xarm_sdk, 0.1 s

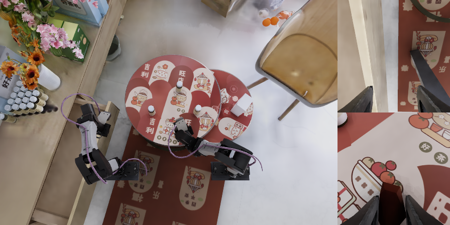R 243 -20 26, 67 35 -65, 47 -88 1, 27. L 206 400 77, -1 0 -100, -26 -97 1, 45. Camera 6 31 1262, 25 0 -97, 0 -100 0
right.set_servo_cartesian([243.1, -19.8, 25.7, 179.6, -49.3, 28.2])
right.set_gripper_position(259)
left.set_servo_cartesian([205.6, 399.7, 76.9, 179.7, 0.3, -14.9])
left.set_gripper_position(431)

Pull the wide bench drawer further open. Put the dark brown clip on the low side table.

right.set_servo_cartesian([247.7, -28.1, 14.7, 179.2, -51.3, 25.5])
right.set_gripper_position(0)
left.set_gripper_position(436)
